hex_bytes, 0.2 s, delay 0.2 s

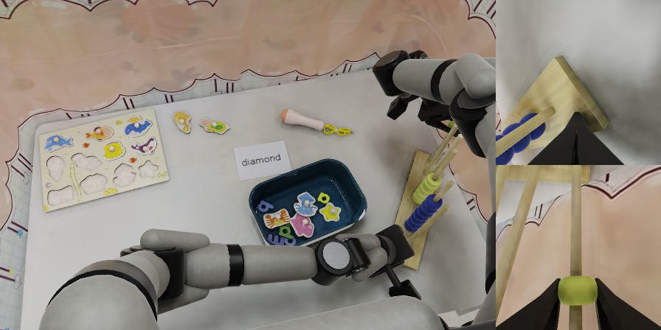R 435 731 476, 64 67 -37, 42 9 90, 29. L 302 851 246, 55 80 22, -75 60 -28, 0. Camera 871, 0 88 47, 100 0 0

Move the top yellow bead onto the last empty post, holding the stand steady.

9088048FC80D7E081AFFF800800800800800800FFF
